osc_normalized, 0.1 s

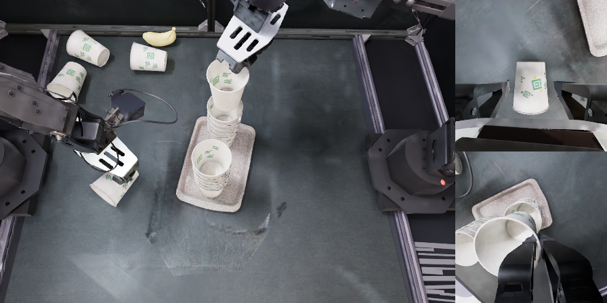R 120 -44 251, 6 27 -96, 82 -56 -10, 1. L -9 200 83, 7 -6 -100, -58 -81 1, 62. Camera -244 0 711, 40 -5 -92, -2 -100 5

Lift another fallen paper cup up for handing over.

[0.000, 0.000, 0.000, 0.000, 0.000, 0.000, 1.00, 0.002, 0.001, -0.009, 0.000, 0.000, 0.000, -1.00]
